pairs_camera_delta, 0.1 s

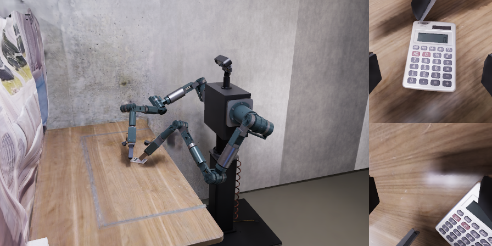R -306 186 1866, -2 98 -18, -18 18 97, 80. L -232 184 1894, -66 62 42, 27 -32 91, 80. Base. Camera 867, 0 -94 -34

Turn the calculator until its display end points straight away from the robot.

R: rotation rx=+0.0 ry=+0.1 rz=+0.0 | L: position x=-5 y=+7 z=+3 rotation rx=+0.8 ry=+3.5 rz=+2.0
